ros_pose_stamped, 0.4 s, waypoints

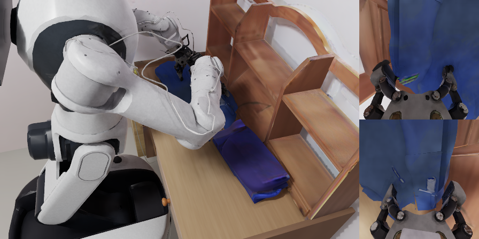R 432 94 47, 29 38 -88, 95 1 32, 120. L 409 279 53, 48 -25 -84, -87 -26 -42, 120. Camera 49 -735 833, 19 68 -71, 96 -28 0
right_pose: {position: {x: 0.4321, y: 0.0938, z: 0.0468}, orientation: {x: -0.661, y: -0.709, z: -0.245, w: 0.023}}
right_gripper: {position: 0.1202}
left_pose: {position: {x: 0.4089, y: 0.2792, z: 0.0533}, orientation: {x: -0.744, y: 0.605, z: -0.277, w: 0.056}}
left_gripper: {position: 0.1202}

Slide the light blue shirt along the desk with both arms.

right_pose: {position: {x: 0.4534, y: 0.0883, z: 0.0448}, orientation: {x: -0.680, y: -0.692, z: -0.241, w: 0.013}}
right_gripper: {position: 0.1201}
left_pose: {position: {x: 0.4398, y: 0.2785, z: 0.0498}, orientation: {x: -0.732, y: 0.621, z: -0.276, w: 0.051}}
